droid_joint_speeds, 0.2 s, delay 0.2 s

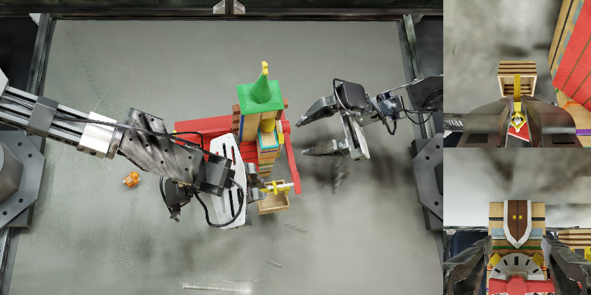R joints -37 -1 68 -61 -45 23, 75 -147 69, -12 86 -50, -99 -14 0, 54. L joints -11 17 9 18 37 152, -48 -55 112, 8 -50 -86, 99 15 1, 8. Camera -267 12 839, 38 0 -92, 1 -100 0

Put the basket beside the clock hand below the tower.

[0.00, 0.00, 0.00, 0.00, 0.00, 0.00, 0.00, 0.00, 0.05, 0.04, 0.05, -0.09, -0.10, 1.00]
